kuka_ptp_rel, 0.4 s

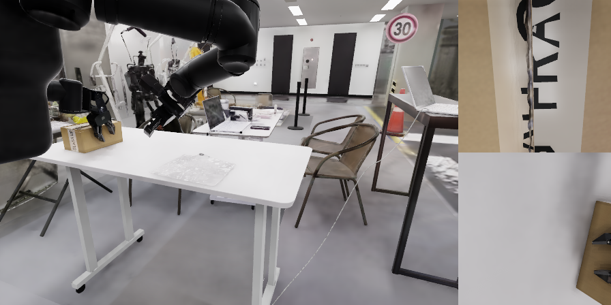R joints -76 -47 98 -110 -42 21 18, 434 6 142, 20 71 -68, 96 -1 28, 106. L joints -42 55 -57 -92 150 -33 61, 522 376 57, 34 9 -94, 94 -1 34, 55. Camera -293 -635 355, 86 41 -31, 43 -90 0

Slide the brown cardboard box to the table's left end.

R: GRIP(106.2)
L: PTP_REL {A1 -2.34, A2 2.05, A3 0.04, A4 -10.84, A5 -2.59, A6 -7.91, A7 8.41}
L: GRIP(81.9)
